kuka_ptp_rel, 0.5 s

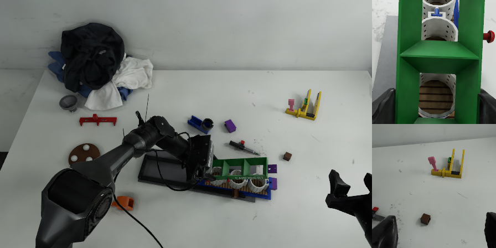R joints -8 31 -29 2 25 -2, 235 -324 262, 90 -12 -41, -12 -99 1, 63. L joints -26 123 -90 -55 60 101, 344 -52 81, -14 -71 -69, -99 17 3, 56. Camera 18 25 774, 57 0 -82, 0 -100 0

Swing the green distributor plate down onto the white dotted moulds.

R: GRIP(64.4)
L: PTP_REL {A1 -3.16, A2 0.60, A3 -4.75, A4 10.48, A5 0.45, A6 -10.34}
L: GRIP(44.8)
